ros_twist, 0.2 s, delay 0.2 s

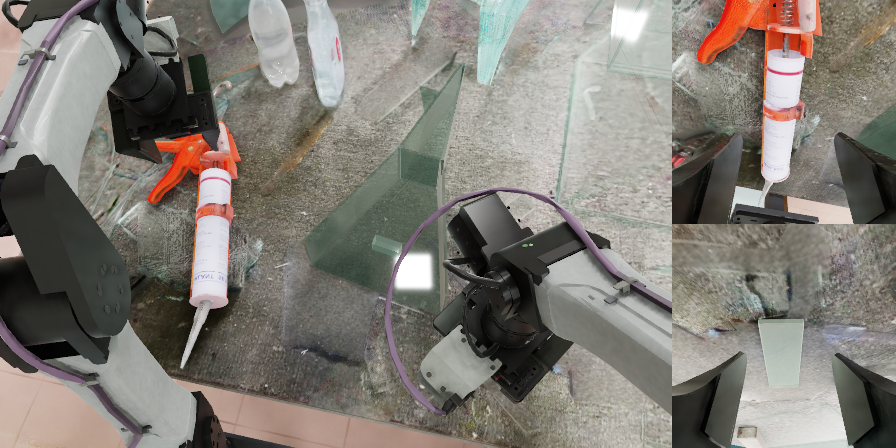R 227 -108 44, 0 2 -100, 59 81 1, 71. L 363 341 156, 32 9 -94, 35 -94 3, 75. Camera 0 3 709, 44 18 -88, 20 -97 -10

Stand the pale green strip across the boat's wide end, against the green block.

right_twist: {linear: {x: 0.001, y: 0.001, z: 0.002}, angular: {x: 0.00, y: 0.00, z: 0.00}}
right_gripper: {position: 0.073}
left_twist: {linear: {x: 0.000, y: 0.000, z: 0.000}, angular: {x: 0.00, y: 0.00, z: 0.00}}
left_gripper: {position: 0.076}
